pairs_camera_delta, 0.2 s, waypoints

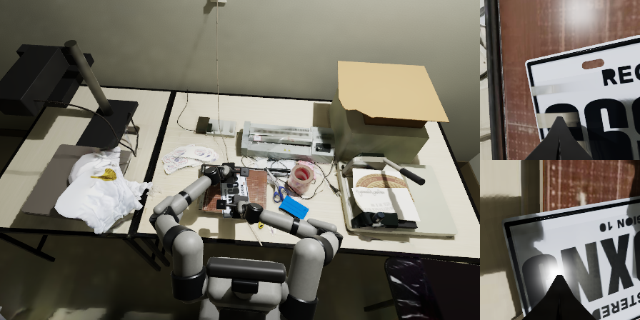R -27 229 1297, -33 25 91, 7 -95 29, 0. L -28 87 1406, 36 30 89, -8 95 -29, 0. Camera 1286, 1 -56 -83

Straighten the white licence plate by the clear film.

R: position x=-12 y=+7 z=+9 rotation rx=+0.2 ry=+0.1 rz=+0.0 | L: position x=+14 y=+1 z=+8 rotation rx=+0.7 ry=-0.2 rz=+0.3
